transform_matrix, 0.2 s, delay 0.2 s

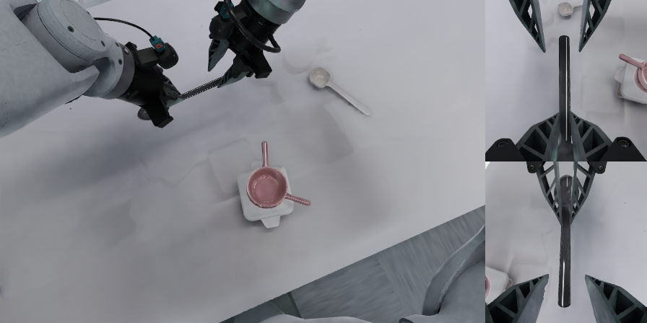R 449 -98 224, -5 59 -81, 100 8 0, 34. L 440 -18 214, 4 -44 -90, -100 -8 0, 9. Camera 127 -11 821, 26 -11 -96, -39 -92 0
right matrix: -0.066 0.997 -0.049 0.449 0.804 0.082 0.589 -0.098 0.591 0.000 -0.806 0.224; gripper: 0.034
left matrix: 0.075 -0.996 0.038 0.440 -0.893 -0.084 -0.442 -0.018 0.443 -0.001 -0.896 0.214; gripper: 0.009

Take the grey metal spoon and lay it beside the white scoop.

right matrix: -0.073 0.996 -0.050 0.448 0.807 0.089 0.584 -0.091 0.587 0.003 -0.810 0.215
left matrix: 0.075 -0.996 0.039 0.440 -0.893 -0.085 -0.442 -0.018 0.444 -0.002 -0.896 0.214; gripper: 0.000
